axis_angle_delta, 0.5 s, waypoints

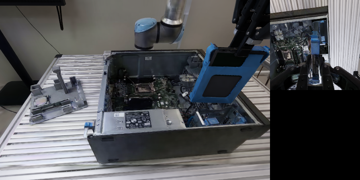R 556 94 351, 0 0 -100, 99 -12 0, 22. Camera 788 -135 469, -72 8 -69, 9 100 2

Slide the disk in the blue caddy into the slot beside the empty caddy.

position: 1.6 3.8 -2.6; rotation: 0.01 0.00 1.00 6.3; gripper: 0.0
